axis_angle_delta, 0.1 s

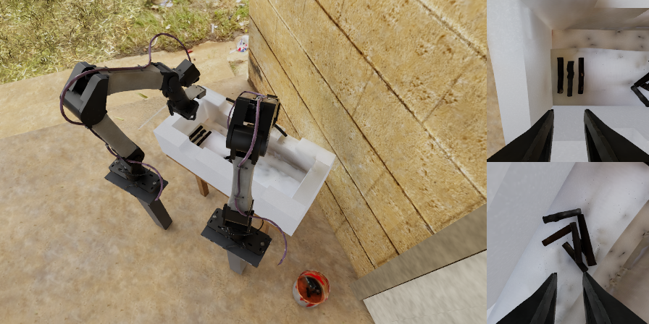R 278 -83 491, -18 31 -93, 89 45 -3, 25. L 276 159 547, 24 -3 -97, -10 -100 1, 30. Camera -252 -374 1401, 45 26 -85, 50 -87 0

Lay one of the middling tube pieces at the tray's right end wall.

right position: 0.3 1.2 -0.7; rotation: 0.57 0.05 0.82 3.8; gripper: 2.5
left position: 0.0 0.0 0.0; gripper: 3.0
